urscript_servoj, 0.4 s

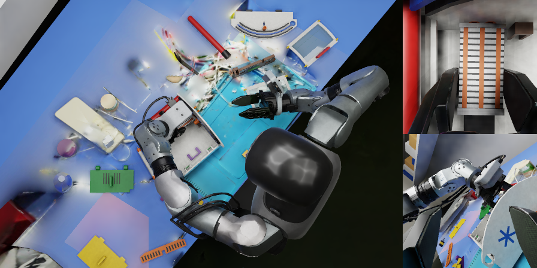R joints 9 -66 46 -23 89 -40 42, 189 -116 151, 73 67 14, 53 -42 -74, 61. L joints -82 22 -76 51 -23 4 -66, 317 -14 33, -15 -49 -86, -95 31 -1, 38. Camera 130 154 1206, 10 -15 -98, -84 -55 0
servoj([0.1560, -1.1451, 0.7980, -0.4085, 1.5451, -0.7056, 0.7294]) # right
rq_move(65) # right
servoj([-1.4325, 0.3902, -1.3233, 0.8888, -0.3927, 0.0744, -1.1502]) # left
rq_move(137) # left

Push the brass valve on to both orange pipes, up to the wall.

servoj([0.1778, -1.2309, 0.7830, -0.3223, 1.4835, -0.7278, 0.8262]) # right
rq_move(66) # right
servoj([-1.4325, 0.3902, -1.3238, 0.8890, -0.3957, 0.0768, -1.1502]) # left
rq_move(255) # left
